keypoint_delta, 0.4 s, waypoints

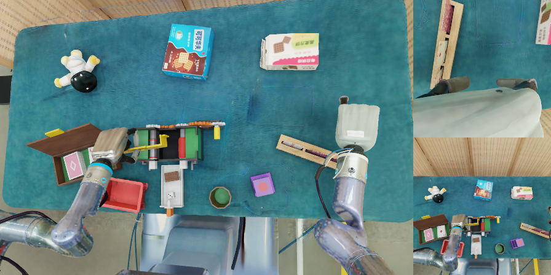R 208 748 109, -6 99 15, 10 -14 98, 41, tips -6 95 118, -20 137 140, -25 92 89, -46 87 89, -60 89 72. L -344 745 51, 61 79 -5, -11 15 98, 4, tips 20 96 103, 47 116 128, 43 85 81, 56 87 66, 71 88 55. Camera 906, -19 98 10, 98 19 0

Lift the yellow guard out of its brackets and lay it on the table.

R500500500500500495501499504t500500500 L428531592491501538498505548t500500500
